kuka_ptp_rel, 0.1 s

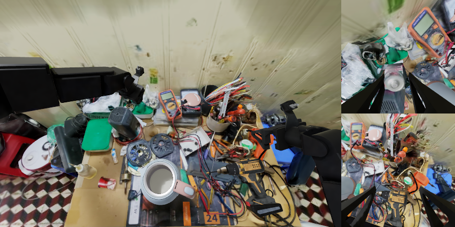R joints 18 26 -15 -118 -34 14 69, 411 -317 280, 55 16 -82, 26 -96 -1, 99. L joints 64 -35 -99 81 83 22 -48, 605 183 218, 21 -11 -97, -46 -89 0, 48. Torso joints 40. Base. Camera 219 27 730, 50 0 -86, -1 -100 0

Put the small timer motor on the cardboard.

R: PTP_REL {A1 0.00, A2 1.04, A3 0.51, A4 0.19, A5 0.00, A6 1.17, A7 0.00}
R: GRIP(69.5)
L: PTP_REL {A1 0.50, A2 -0.69, A3 0.02, A4 2.63, A5 0.00, A6 2.14, A7 -0.69}
L: GRIP(5.4)
